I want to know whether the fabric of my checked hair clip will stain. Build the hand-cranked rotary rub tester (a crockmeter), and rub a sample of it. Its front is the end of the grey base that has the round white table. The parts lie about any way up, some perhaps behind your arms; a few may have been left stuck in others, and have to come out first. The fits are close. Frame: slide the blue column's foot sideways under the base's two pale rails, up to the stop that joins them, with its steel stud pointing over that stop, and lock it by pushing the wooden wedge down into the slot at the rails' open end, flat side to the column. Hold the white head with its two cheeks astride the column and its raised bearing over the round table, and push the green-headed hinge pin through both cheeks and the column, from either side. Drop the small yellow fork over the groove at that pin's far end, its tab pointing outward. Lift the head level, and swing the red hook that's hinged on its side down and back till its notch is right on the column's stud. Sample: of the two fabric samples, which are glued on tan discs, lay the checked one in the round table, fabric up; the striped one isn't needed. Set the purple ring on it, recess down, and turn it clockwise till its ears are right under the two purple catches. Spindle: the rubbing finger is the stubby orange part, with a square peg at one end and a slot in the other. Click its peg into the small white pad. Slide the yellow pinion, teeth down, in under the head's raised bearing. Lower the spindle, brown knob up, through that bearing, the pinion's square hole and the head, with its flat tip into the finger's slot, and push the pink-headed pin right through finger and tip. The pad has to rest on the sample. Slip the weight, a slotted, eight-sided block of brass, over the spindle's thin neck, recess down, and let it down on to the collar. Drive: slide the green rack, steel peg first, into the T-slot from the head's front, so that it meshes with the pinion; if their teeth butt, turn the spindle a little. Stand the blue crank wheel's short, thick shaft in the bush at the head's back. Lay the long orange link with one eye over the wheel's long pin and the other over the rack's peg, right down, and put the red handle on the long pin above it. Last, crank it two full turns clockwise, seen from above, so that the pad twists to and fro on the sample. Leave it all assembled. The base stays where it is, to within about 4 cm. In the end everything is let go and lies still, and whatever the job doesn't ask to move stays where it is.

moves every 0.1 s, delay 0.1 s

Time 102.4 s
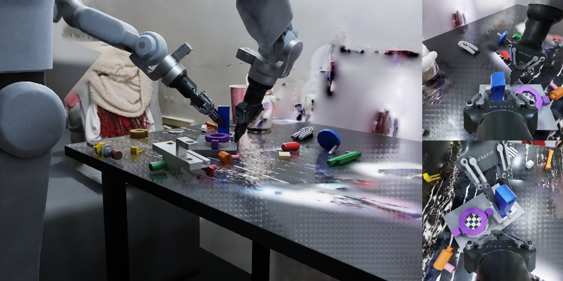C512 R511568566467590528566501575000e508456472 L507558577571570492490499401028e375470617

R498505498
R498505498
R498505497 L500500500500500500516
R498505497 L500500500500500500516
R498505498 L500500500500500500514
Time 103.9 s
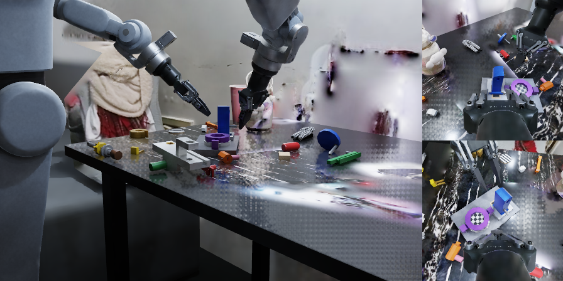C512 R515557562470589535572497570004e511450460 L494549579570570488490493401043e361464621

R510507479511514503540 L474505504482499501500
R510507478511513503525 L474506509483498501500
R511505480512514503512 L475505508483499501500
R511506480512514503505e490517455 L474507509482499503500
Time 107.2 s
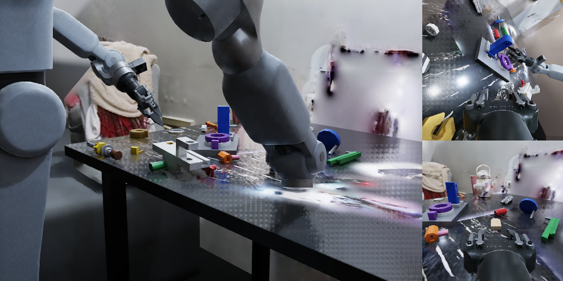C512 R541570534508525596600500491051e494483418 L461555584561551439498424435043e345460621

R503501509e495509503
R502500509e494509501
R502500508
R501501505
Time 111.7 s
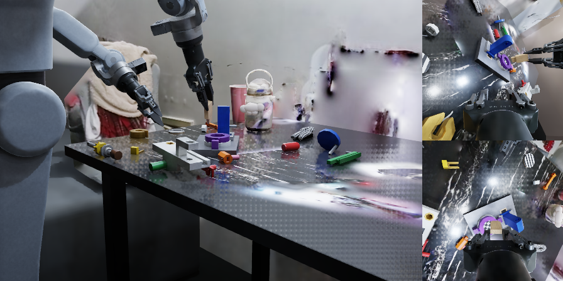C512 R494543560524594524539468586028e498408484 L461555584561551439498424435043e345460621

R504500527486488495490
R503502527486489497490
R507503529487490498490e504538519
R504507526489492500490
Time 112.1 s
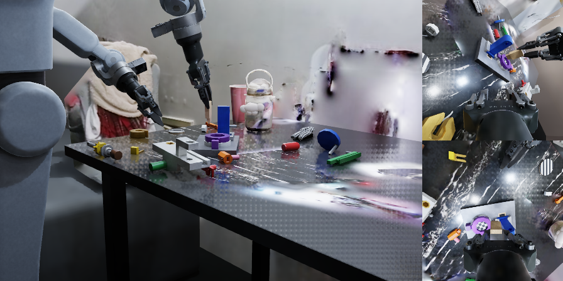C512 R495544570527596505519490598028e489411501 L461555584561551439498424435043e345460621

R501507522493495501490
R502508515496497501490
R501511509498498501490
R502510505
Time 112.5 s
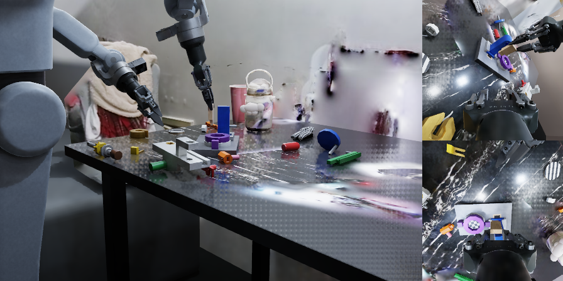C512 R496548576527596499513498599028e492425504 L461555584561551439498424435043e345460621

R501508504498499501490
R502507504e504520500
R501507504499499500490
R501507503
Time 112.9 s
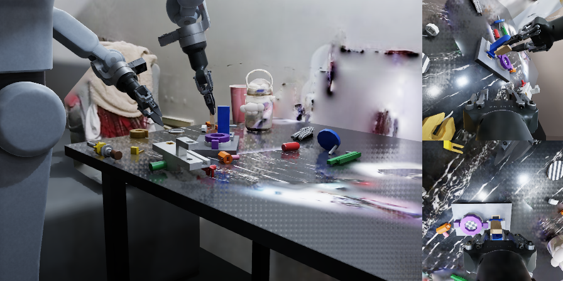C512 R497551577526596497512500599028e493432504 L461555584561551439498424435043e345460621

R502506503499499500490
R500504502e502512499
Re502508499
hold
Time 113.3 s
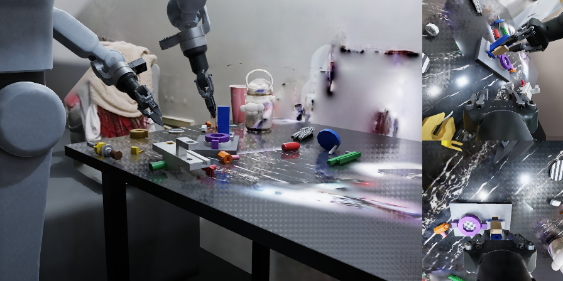C512 R497553578526596496510501599028e494435504 L461555584561551439498424435043e345460621

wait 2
R501502500
R502505500501500502490
R501506500e506513493
R502506500e505516494
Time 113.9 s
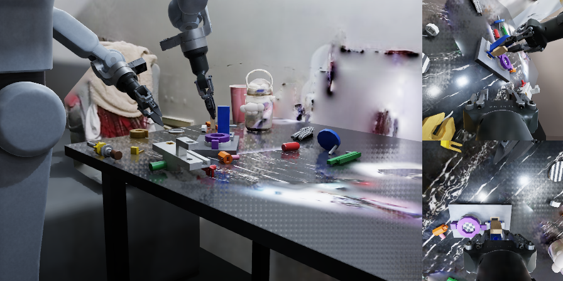C512 R499554578526597497510500599028e494438503 L461555584561551439498424435043e345460621

R497508500
R498506500
R500502500
Re501505499
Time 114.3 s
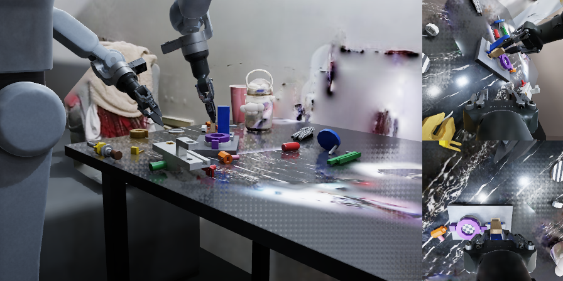C512 R498556578524597497510500599028e495441502 L461555584561551439498424435043e345460621

Re501505499
hold
hold
R500502500
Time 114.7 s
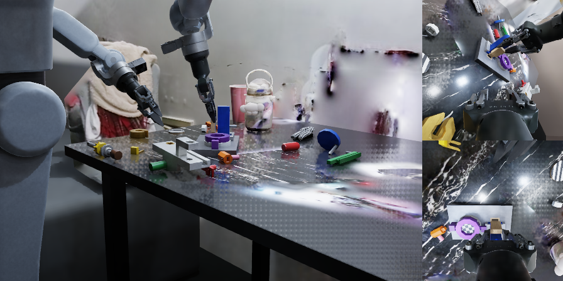C512 R498556578525597497510500599028e496442502 L461555584561551439498424435043e345460621

R500503500
R500504500
R500504501
R500505501e501513498
R500506501e501515498
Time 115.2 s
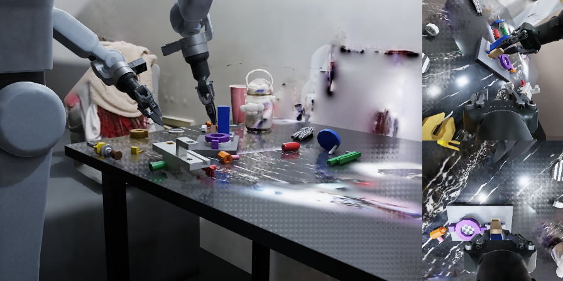C512 R498557578525597497510500599028e496444502 L461555584561551439498424435043e345460621

R499508500
R500507500
R500505501
R500506501
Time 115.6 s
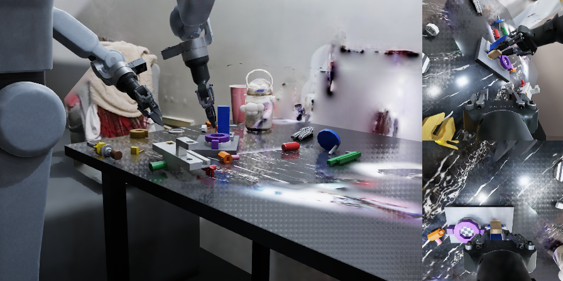C512 R498560578525597497511500599028e496448501 L461555584561551439498424435043e345460621

R499507501
R499506500e500512498
R500504500e500510498
R499504500
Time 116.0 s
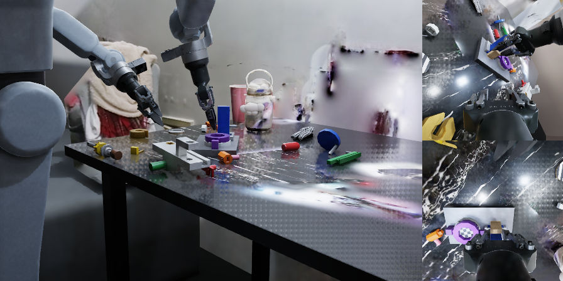C512 R498561578525597497511500599028e496450501 L461555584561551439498424435043e345460621

R500503500
R500503500
R500504500
R499504500
R499503500
R500503500
R500504500500500500516
R499504500500500500516
R499503500500500500514
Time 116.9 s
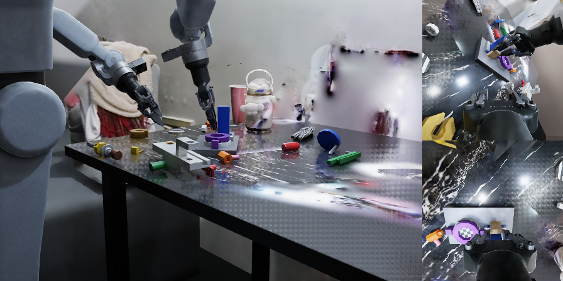C512 R498562578525597497511501599038e496450501 L461555584561551439498424435043e345460621

R499500501500500500505
hold
hold
hold
R497489500 L509497489503499499460
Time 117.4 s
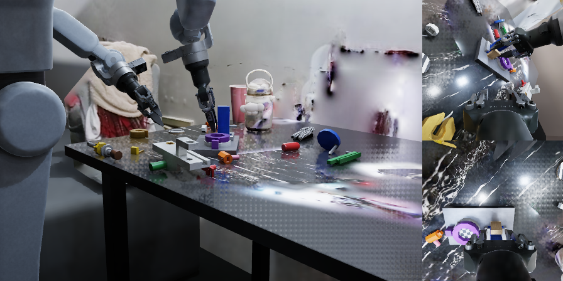C512 R498562578525597497511500599042e496450501 L461555584561551439498424435043e345460621

R494478500 L519493478506498499460
R494471501 L524486467506500498469
R496482501 L516489477503501498489
R499481495500497501482 L515493478503500499500
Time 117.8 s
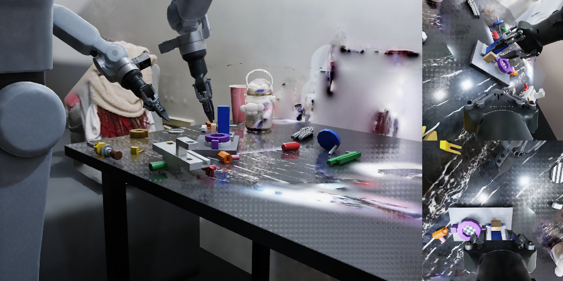C512 R496555578525597497511501599042e497446500 L467553577562555445499430429000e346460621

R500474488499496502482 L520497478507499499500
R502466487499496503487 L525491466507501498500
R500478493500497502500 L515493477503500499500
R502481489500496502500 L515496479503500499500
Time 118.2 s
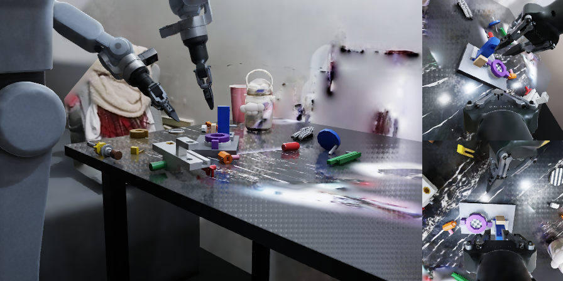C512 R496544574522597497507502600026e501439494 L475552567563559450499436423000e352461621

R501478481499494503500 L520501478506499499500
R505471478499494503500 L525497466507500498500
R502481487500496502500e504477487 L514498478504500499500
R504487484500495503500e505478484 L513500478503501500500e513512496
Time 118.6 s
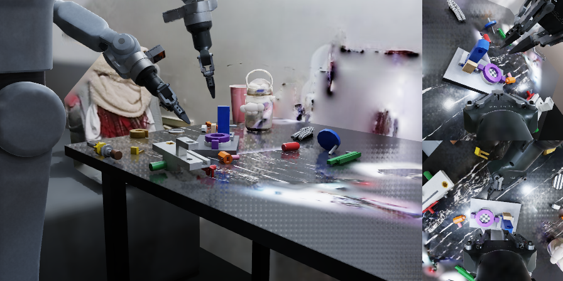C512 R497536567518598497500503600025e504433486 L483552559565562456499443418000e359464621

R508487474498492503500 L519505479506499500500e520517494
R511484468498492504500 L524503468507500499500
R505490481499495503500 L514501480504500499500
R506500481500495503500e504488481 L513502481503500499500
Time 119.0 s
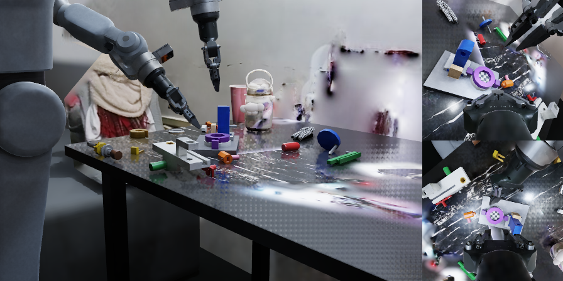C512 R500531557514599497490505599025e507426476 L490554550565565462500450414000e368469618

R507508474500492504500e505489476 L519508480506499500500
R514509466499492504500 L523508469507501500500
R508506479499495503500 L514505483504500500500
R506511483499496502500 L512509486504500500500e515516489
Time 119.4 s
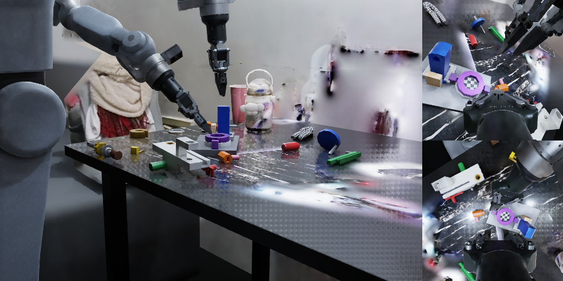C512 R503534549508600497480504598025e509425468 L497556542566568467500456410000e377473615

R507519480500493503500 L517515483507499501500e523520484
R510526473499493504500 L521514472506500500500
R506516482499497503500e502503489 L514507485504500500500
R505518486500497502500 L504504498
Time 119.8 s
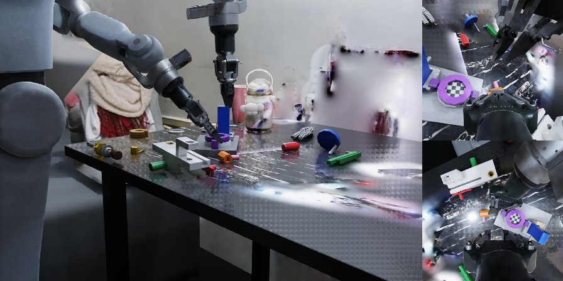C512 R506542540504600497472504596025e511428462 L504561534566570473500464407000e386479610

R508523485500495502500 L500502502
R508528480499496503500
R505519487499498502500
R504516492
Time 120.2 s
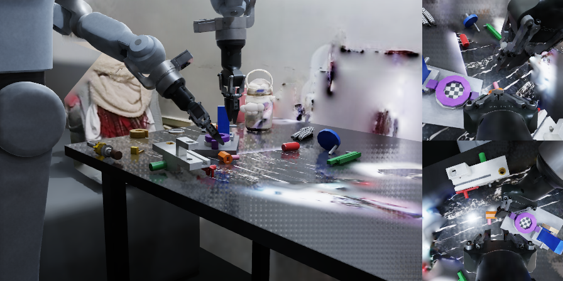C512 R508549536502600498466503594025e511430459 L504561534565571474501464407000e387479609

R503516495500499501500
R502517494
R502513495500499501500
R502511496
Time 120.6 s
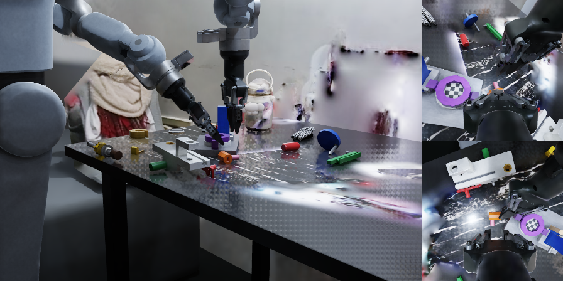C512 R510556534501600498465502594025e512433459 L504561534565571474501465407000e387479609

R502509496
R501508496
R501508497500499501500
R501508497
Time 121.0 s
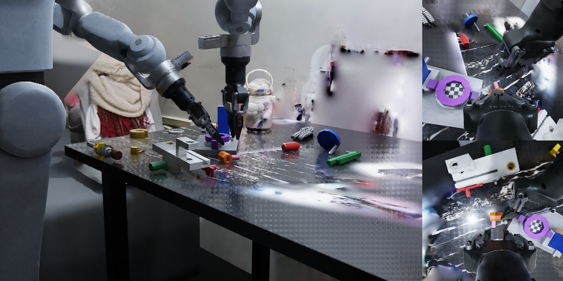C512 R510559533500600498464502593025e512435458 L504561534565571474501465407000e387479609

R502507497
R501504498
R501502498
hold
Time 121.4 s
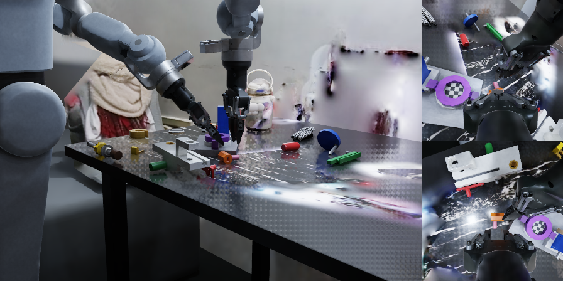C512 R510561532500600498464502593025e512436459 L504561534565571474501465407000e387479609

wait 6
R499508500 L500505501
R499515499499500500500 L500508501
R499515498498501501500 L499508501499500499500
R500512500 L500506500
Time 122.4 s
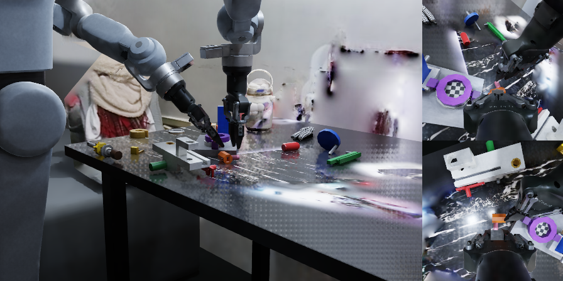C512 R510564531499600497464503593025e512438459 L504563535565571473501464407000e387480609

R500510501 L499505501
R499509500 L500504501
R499507500 L500503499
R499505501 L500503500
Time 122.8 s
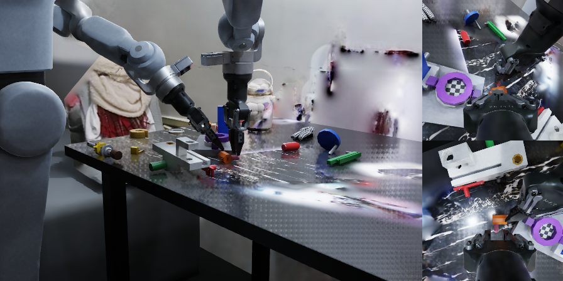C512 R510568531499600496465503594025e512440461 L504565535566570473501464407000e387481608

R499506501 L500503499
R500507501 L500504500
R500506500 L500503499
R500503501500500499474 L499503500
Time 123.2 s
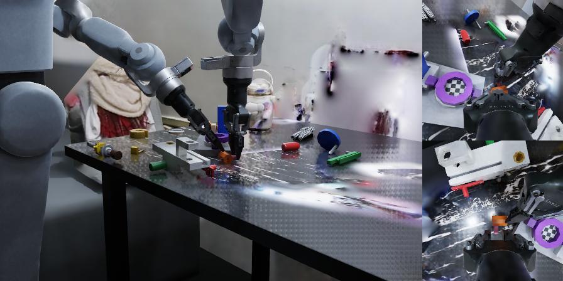C512 R510571531499600496465503594025e512442462 L505565535566570473501464407000e387481608

R500500501500500499474 L498503499
R499500501500500500485 L498503499
R498500501500500500490 L498503500
R498500501500500500490 L498503500
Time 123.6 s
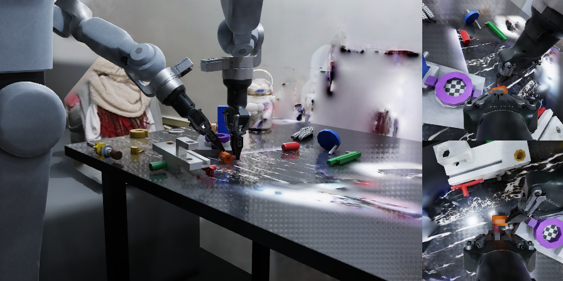C512 R511571531500600496465503594011e511442462 L505565535566570473500464407000e387481608

R499499501500500500490 L498503500
L498503500
L498503500
L498503499
L498503500
L498503500
L498502500
L498502500
L498503500
R503500502 L498503500
R508500504 L498502500
R512500505 L498502500
R514500506 L498503499
R516499506 L498503499
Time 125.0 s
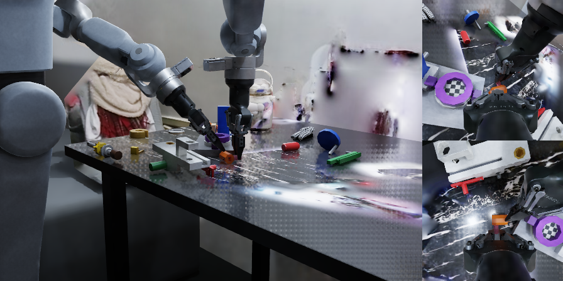C512 R513571533499600496464503593011e511442463 L505566535566570473500464407000e387481608

R516500505 L498502500
R511501503500507500490
R507501502500514500490 L501498500
R505501501500517500490 L501498500
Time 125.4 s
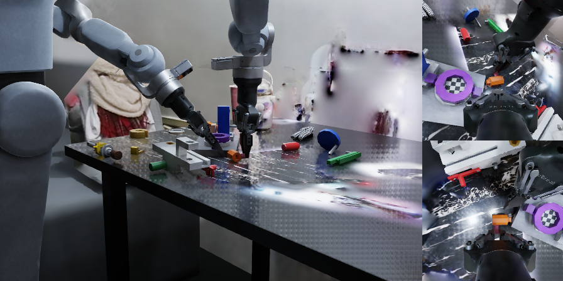C512 R517571534499600496471503596011e511443464 L504567535566571473501464407000e387481608

R505501500500518500490 L501498500
R506501502500519499490 L501498500
R507499504501519499490 L501498500
R507499505501519499490 L501498500
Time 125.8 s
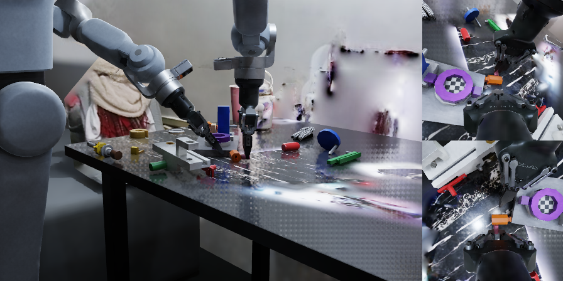C512 R517571534497600495497505600011e511445464 L504567535566571473501464407000e387481608

R507499505501519499490 L501498500
R507500505501519499490 L501498500
R507500506502519499490e500510494 L501498500
R507499505502519499490e500510493
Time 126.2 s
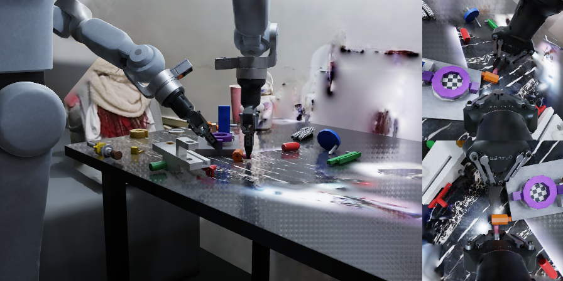C512 R519571534497600496528505596011e511447463 L504567535566570473501464407000e387481608

R506499505501519500490
R506500505501519500490
R507500505501519499490
R505500501500519500490
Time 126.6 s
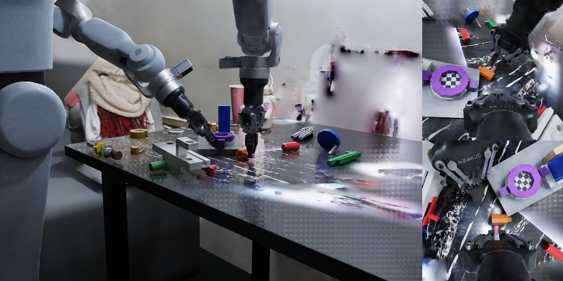C512 R520571536496600497550504586011e511450461 L504566535566570473501464407000e387481608

R506500503501519499490
R507500503501519499490
R504502499500518500490
R505502499500519500490
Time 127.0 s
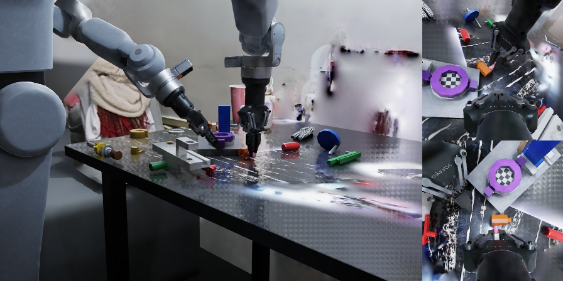C512 R521571537496600499574503567011e511453460 L504566535566570473501464407000e387481608

R505501499500519500490
R504504499500513500490
R503507499500506500490
R502506498e500497504
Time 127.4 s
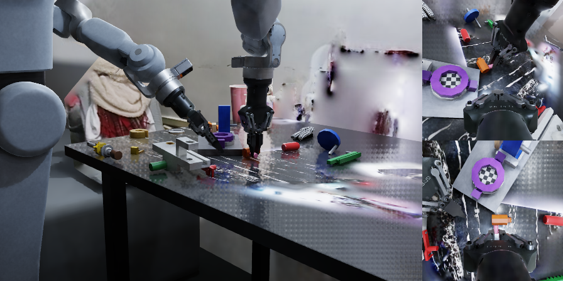C512 R522571538496600500585503552011e511455459 L504566535566570473501464407000e387481608

R502504497e500495504
R502504496
R502504496
R502504496
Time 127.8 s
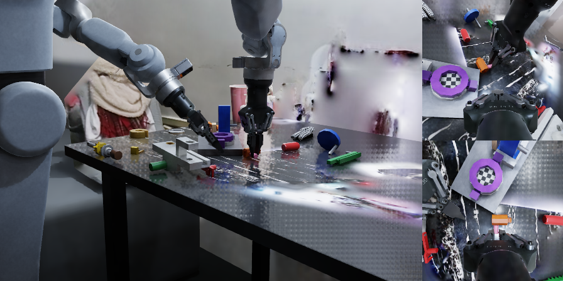C512 R522571538496600501586503551011e511454459 L504566535566570473501464407000e386480609

R502504496
R502504496
R502504496
R502503496 L497486503
R502503496 L493471507
R502504496 L491464522503502499540
R502504496 L489468535505503498540
R502503496 L491477538504503498540e472484515
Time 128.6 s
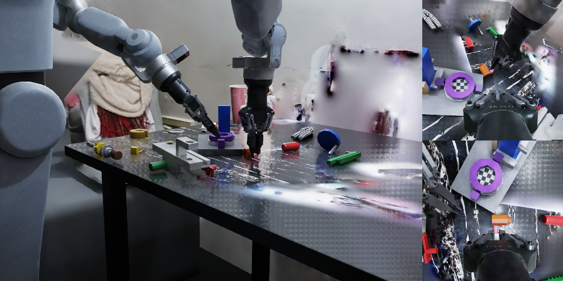C512 R522571538496600501586503551011e511454459 L501554544566571475499467406028e380474614

R502503496 L492484532503503498520e476489510
R502504496 L491488530503502499508
R502504496 L494493519503502500500
R502503496 L495494519503502499500
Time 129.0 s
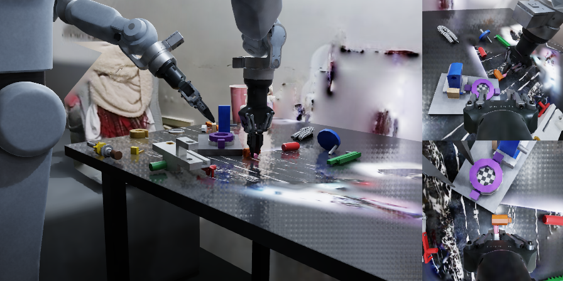C512 R522571538496600501586503551011e511454459 L498549557567571476496471404047e371468618

R502503496 L492494526503503499500
R502504496 L490494537504502499500
R502504496 L495497522503501500500
R502503496 L494500522503501500500
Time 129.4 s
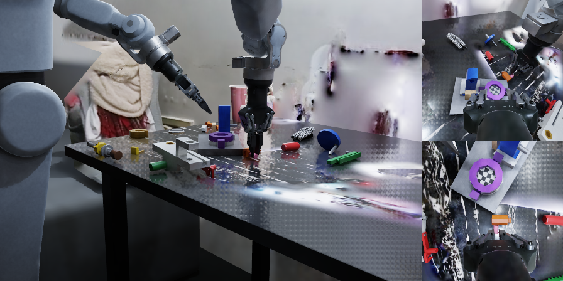C512 R522571538496600501586503551011e511454459 L496546567567570477493476403048e365464621

R502503496 L492500528503503500500
R502503496 L490500540504502500500
R501503496 L494501525503501500500
R502503496 L493504523503501500500
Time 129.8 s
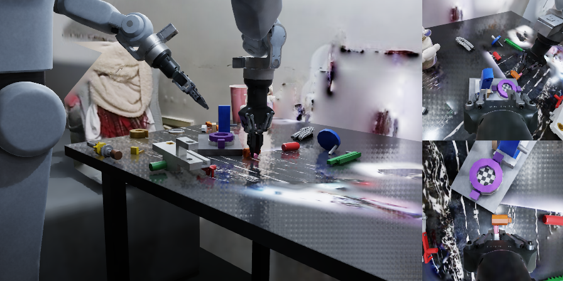C512 R522571538496600501586503551011e511454459 L493544579568570478490480403048e360460622

R502503496 L491504528504502500500e491488503
R501503496 L490504540505501499500e489486503
R501503496 L495503524503501500500
R502503496 L493507524502501500500
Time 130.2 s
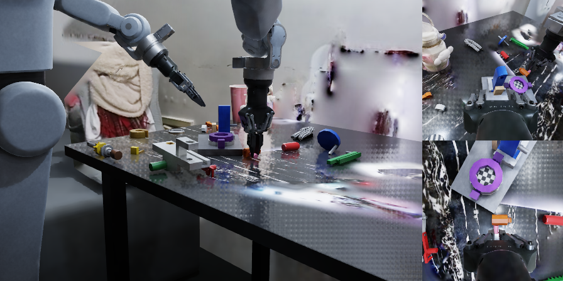C512 R522572538496600501586503551011e511454459 L491545588568570480487484402048e357456623

R502503496 L492508528503503499500
R501503496 L489511541505502500500
R501503496 L494507526
R502503496 L495508525502500500500
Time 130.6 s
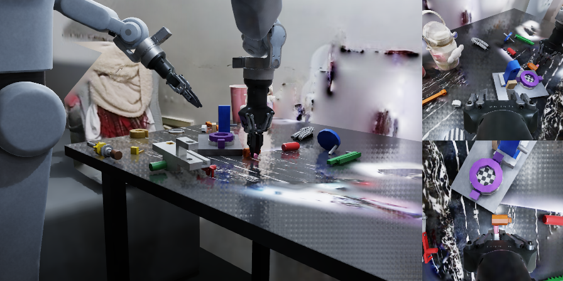C512 R522572538496600501586503551011e511454459 L488547599568570480484488402048e354455623

R502503496 L492512528503502500500
R501503496 L489515538504501500500
R501503496 L493510525
R501503496 L493512524503501500500
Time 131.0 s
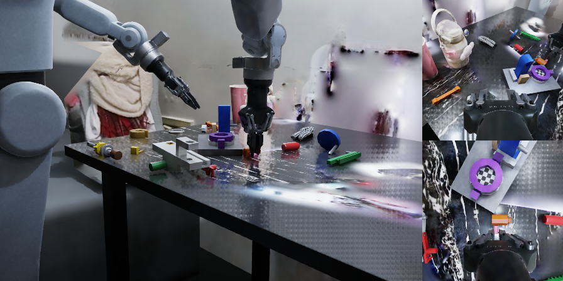C512 R522572538496600501586503551011e511454459 L486550611569570482482492402048e353455623

R502503496 L492516526504503500500
R502503496 L490519531504501501500
R501503496 L493514523
R501503496 L496514515501501501500
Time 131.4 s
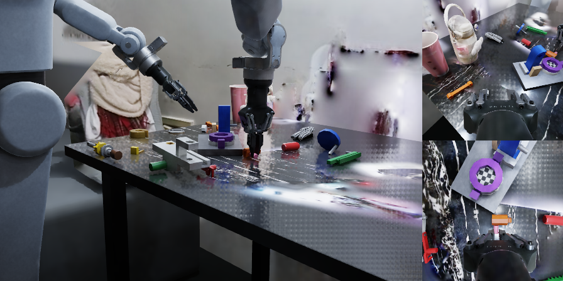C512 R522572538496600501586503551011e511454459 L484554619569570483479496402048e353455623

R501503496 L499516512e505511498
R501503496 L499516511502501501500e504511498
R502503496 L499512510
R502503496 L500509507
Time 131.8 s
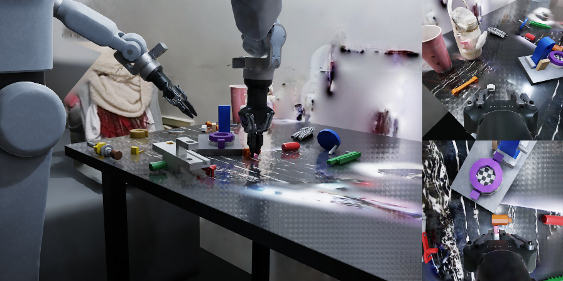C512 R522572538496600501586503551011e511454459 L483559624568571483478498402048e355458622

R501503496 L500509506
R501503496 L500509505501500500500
R501503496 L499508505
R501503496 L498509505
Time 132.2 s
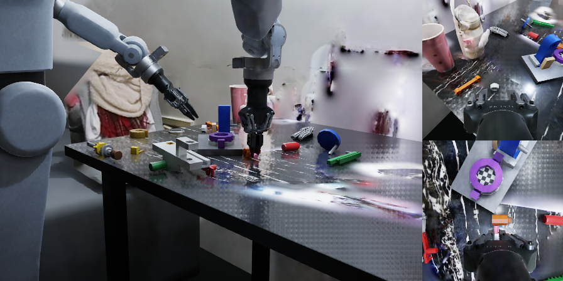C512 R522572538496600501586503551011e511454459 L484561626569570484478499402048e357459622

R501503496 L499507504
R502503496 L498506501
R501503496 L498504500
R501503496 L498504499
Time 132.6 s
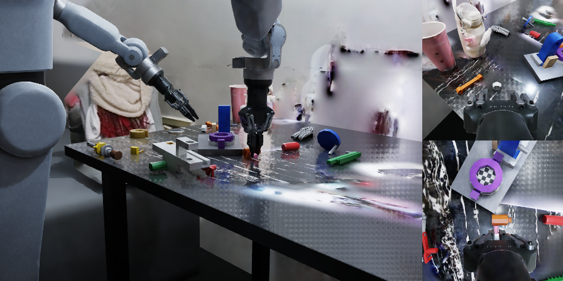C512 R522572538496600501586503551011e511454459 L484562627569570484478499402048e357460622

R501503496 L498504499
R501503496 L498504499
R501503496 L498504499
R501503496 L498504499
R501503496 L498503500
R501503496
R501503496
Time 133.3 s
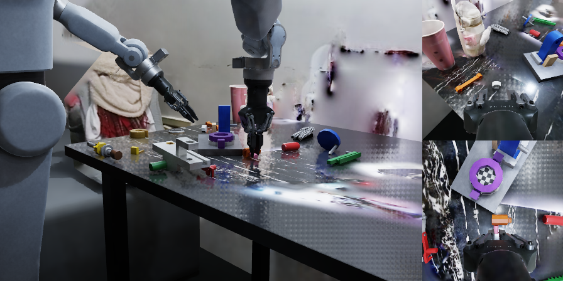C512 R522572538496600501586503551011e511454459 L484563627569571484478499402048e358461622

R501503496
R501503496
R501503496 L505506498500501499500
R501503496 L510510497
R501503496 L509510498
R501503496 L507507500
R501503496 L506506501
